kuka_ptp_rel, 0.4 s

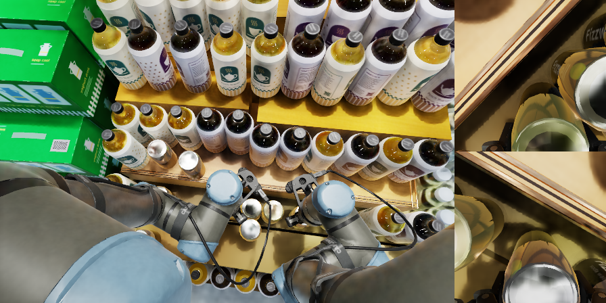R joints -55 -132 -137 -2 91 5, 389 -189 101, 0 0 -100, 50 -87 0, 64. L joints -108 -133 -127 -11 91 26, 390 39 99, 0 0 -100, -70 -71 0, 64. Camera 288 -30 950, 31 12 -94, 14 -99 -8

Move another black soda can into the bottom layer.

R: PTP_REL {A1 0.01, A2 0.41, A3 -0.14, A4 -0.24, A5 -0.02, A6 0.00}
R: GRIP(24.1)
L: PTP_REL {A1 -0.10, A2 0.04, A3 -0.05, A4 0.04, A5 0.05, A6 0.40}
L: GRIP(75.7)
